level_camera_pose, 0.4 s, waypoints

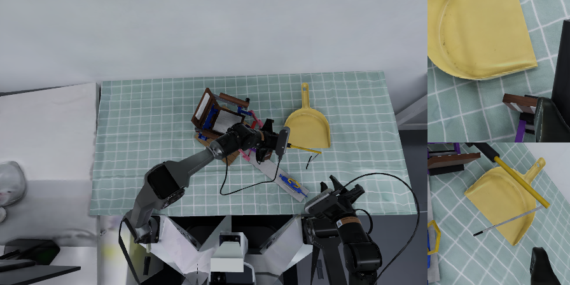R 283 792 120, -3 57 82, 64 -62 45, 27. L 159 918 286, 56 81 17, -24 35 -91, 15. Camera 1062, -6 95 30, 100 6 0
R571698280497557582564438545027 L540730322556581517476535409015

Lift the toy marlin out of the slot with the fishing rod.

R571698280497557582564438545028 L537730317556582510467534412000
